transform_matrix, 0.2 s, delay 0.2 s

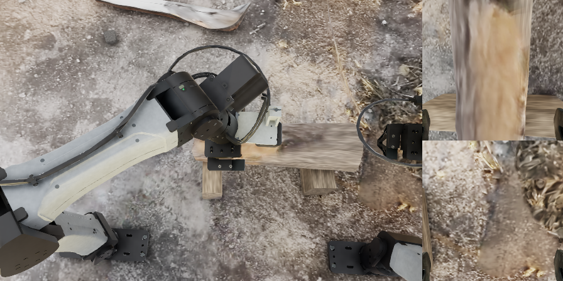R 229 -331 168, 33 0 -94, 0 -100 0, 97. L 214 23 193, 17 -34 -93, -99 -2 -17, 98. Camera -2 61 768, 34 2 -94, 5 -100 0
right matrix: 0.945 0.002 0.328 0.229 0.001 -1.000 0.004 -0.331 0.328 -0.004 -0.945 0.168; gripper: 0.097
left matrix: -0.036 -0.986 0.165 0.214 -0.940 -0.023 -0.341 0.023 0.340 -0.167 -0.925 0.193; gripper: 0.098

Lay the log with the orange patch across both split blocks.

done
